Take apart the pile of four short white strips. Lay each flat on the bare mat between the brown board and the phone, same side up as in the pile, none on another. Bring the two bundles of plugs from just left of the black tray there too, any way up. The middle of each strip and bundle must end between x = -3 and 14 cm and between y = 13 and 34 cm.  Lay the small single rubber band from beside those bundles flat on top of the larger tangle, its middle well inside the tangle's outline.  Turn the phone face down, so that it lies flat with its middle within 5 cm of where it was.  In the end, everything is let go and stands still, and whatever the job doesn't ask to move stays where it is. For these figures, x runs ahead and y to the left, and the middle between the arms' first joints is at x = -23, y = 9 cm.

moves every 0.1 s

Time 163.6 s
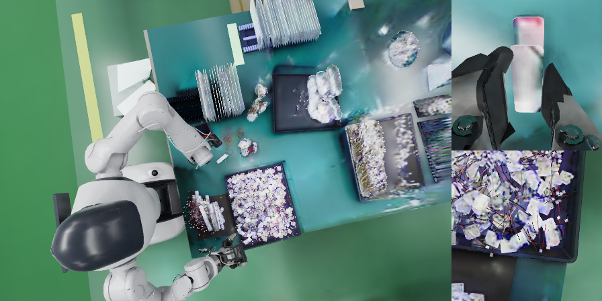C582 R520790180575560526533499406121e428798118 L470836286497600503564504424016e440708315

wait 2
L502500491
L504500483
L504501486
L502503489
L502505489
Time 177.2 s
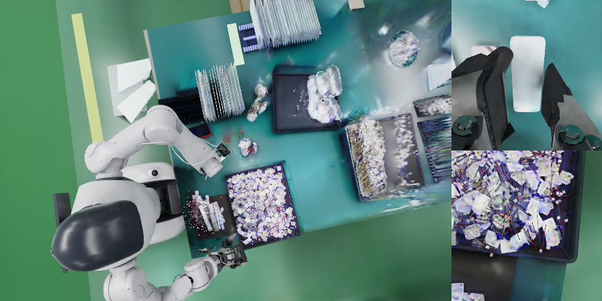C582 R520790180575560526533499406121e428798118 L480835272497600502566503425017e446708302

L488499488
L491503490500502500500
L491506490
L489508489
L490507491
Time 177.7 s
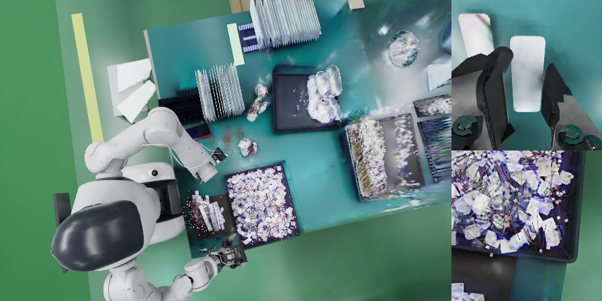C582 R520790180575560526533499406121e428798118 L476836268498600503565503424017e447708300

L493505493
L495506495
L497508497
L498509498
L499508498
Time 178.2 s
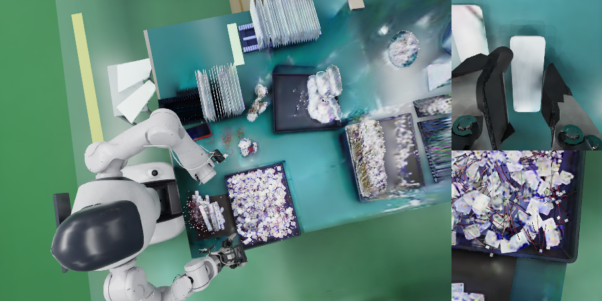C582 R520790180575560526533499406121e428798118 L474839267498600502565503424017e448710300

L499507499
L499505500501500501514
L500503500501500501513
L500502500500500500509
L499501499
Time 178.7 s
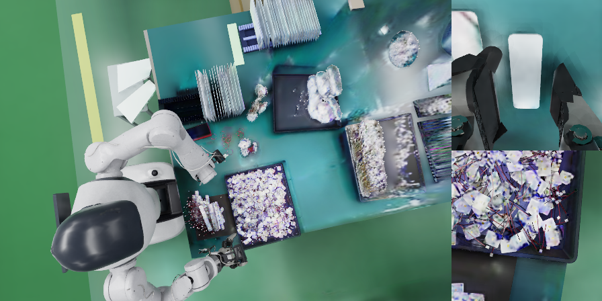C582 R520790180575560526533499406121e428798118 L474840266497600503564504424028e449711299

L498501500
L498501500
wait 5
L501491501
L503482502
L516481511
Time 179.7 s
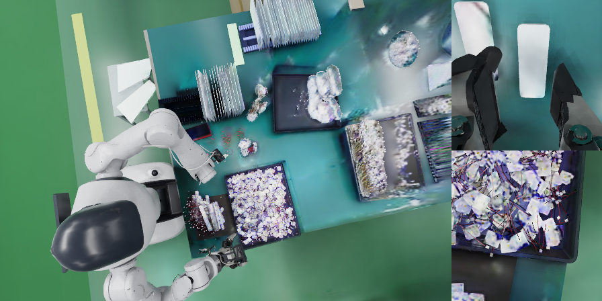C582 R520790180575560526533499406121e428798118 L474837267496600503564504424028e448709300

L526485517
L521491515
L521496515
L525498519
L528499523
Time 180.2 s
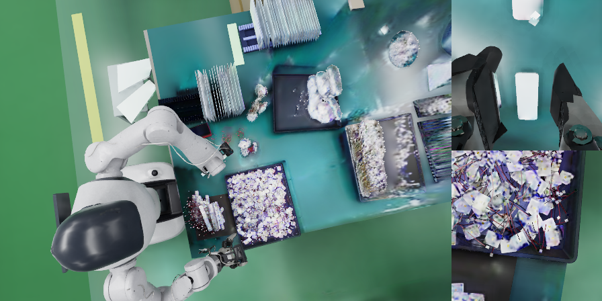C582 R520790180575560526533499406121e428798118 L486834276497600502564504423028e447709302

L524502520
L519503516
L516503513
L513502510
L509502507
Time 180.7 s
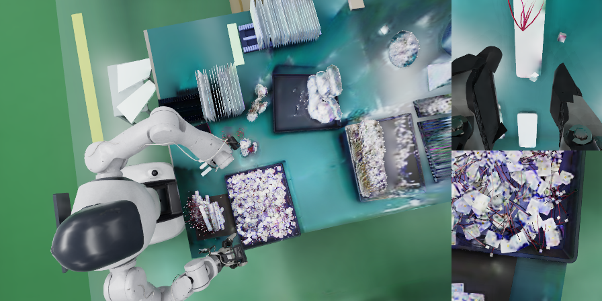C582 R520790180575560526533499406121e428798118 L494835282497600503565504424028e448712302

L505505504
L503507501
L502507501
L503506501
L503506501e504504494
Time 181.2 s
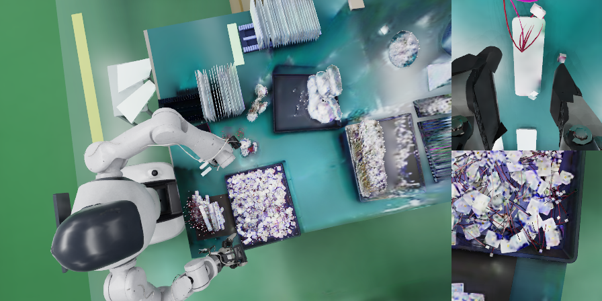C582 R520790180575560526533499406121e428798118 L496838283497600502565504424028e450715302

L502506501e504504494
L501505502
L501503501
hold
hold
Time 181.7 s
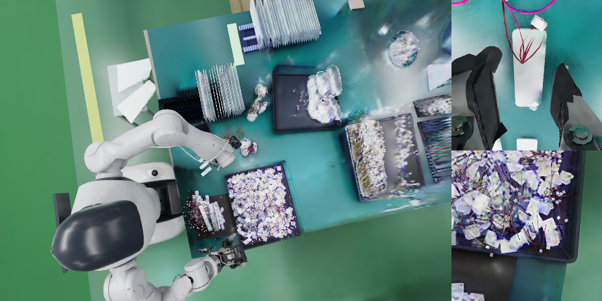C582 R520790180575560526533499406121e428798118 L496840284497600503565504424028e450716301

hold
L501502499
L501504500
L500504500
L500503500
L501502500
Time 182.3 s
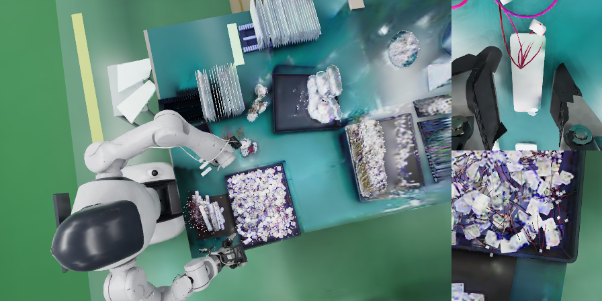C582 R520790180575560526533499406121e428798118 L496841284497600503565504424028e451717300

hold
L500501500500501500494
L500501500500501500494
L499500501500500501488
L499500501500500501488
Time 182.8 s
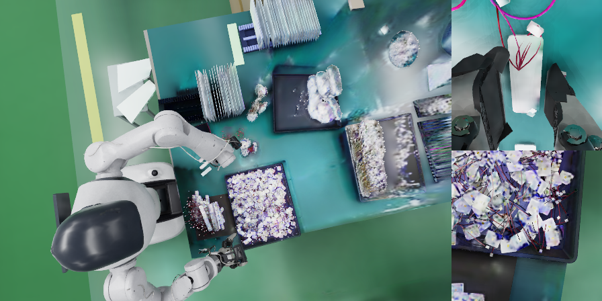C582 R520790180575560526533499406121e428798118 L496842284497600502564504423019e451717300

L500500501500500500489
L500500500500500500491
L500500500500500500494
L500500500500500500494
L500495500500500500504
